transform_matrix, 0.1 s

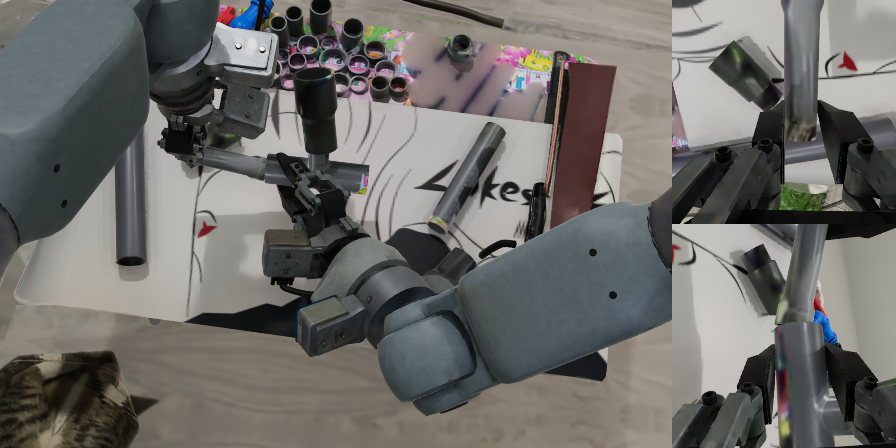R 572 8 79, 86 30 -42, 48 -19 86, 33. L 604 92 105, 2 3 -100, -94 34 -1, 21. Camera 171 41 1043, 32 -7 -94, -22 -97 0
right matrix: -0.177 0.479 0.860 0.572 0.937 -0.185 0.296 0.008 0.301 0.858 -0.416 0.079; gripper: 0.033
left matrix: -0.338 -0.941 0.022 0.604 -0.941 0.338 0.029 0.092 -0.035 -0.010 -0.999 0.105; gripper: 0.021

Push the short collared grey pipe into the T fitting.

right matrix: -0.178 0.478 0.860 0.572 0.937 -0.186 0.297 0.008 0.302 0.858 -0.415 0.079; gripper: 0.000
left matrix: -0.337 -0.941 0.018 0.602 -0.941 0.338 0.017 0.088 -0.022 -0.011 -1.000 0.110; gripper: 0.000
